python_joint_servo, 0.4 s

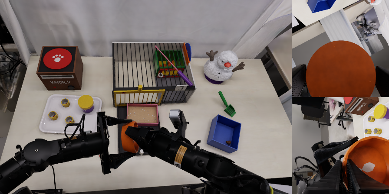R joints 67 56 -58 -16 31 97, 160 -18 390, 50 77 -39, -3 -43 -90, 6. L joints -45 59 -43 -85 30 -58, 158 -7 348, 26 -93 -25, 86 11 49, 87. Camera 3 3 867, 48 -11 -87, -3 -99 10
right.servo_j([1.161, 0.984, -1.009, -0.287, 0.539, 1.685])
right.gripper.move(0.006)
left.servo_j([-0.784, 1.037, -0.744, -1.488, 0.516, -1.019])
left.gripper.move(0.087)

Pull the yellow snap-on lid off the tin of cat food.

right.servo_j([1.164, 0.983, -1.008, -0.284, 0.532, 1.692])
right.gripper.move(0.000)
left.servo_j([-0.793, 1.034, -0.738, -1.490, 0.505, -1.005])
left.gripper.move(0.100)
